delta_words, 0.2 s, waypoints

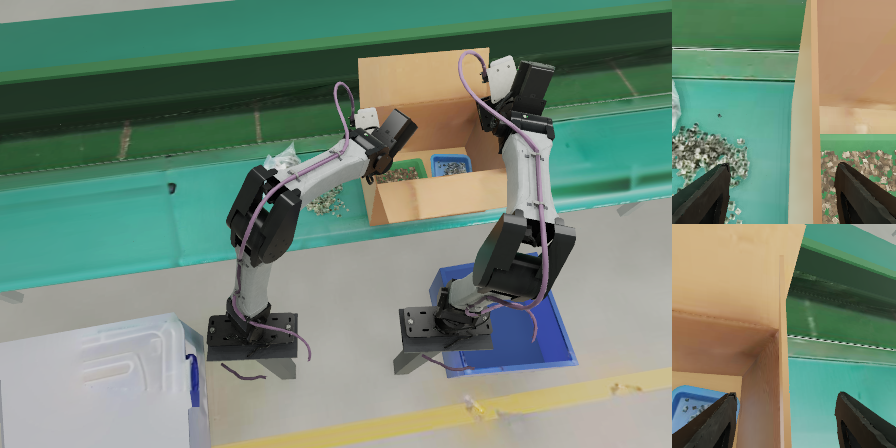R 361 622 634, 18 53 83, 91 -40 6, 52. L 59 739 594, -11 70 71, 98 -2 17, 53. Camera 920, -1 89 46, 100 1 0

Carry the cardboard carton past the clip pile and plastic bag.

R right 3 up 23 near 14 tipnear 4 cw 1 tipleft 1 open 14 L left 13 up 29 near 17 tipnear 1 tipleft 2 open 13
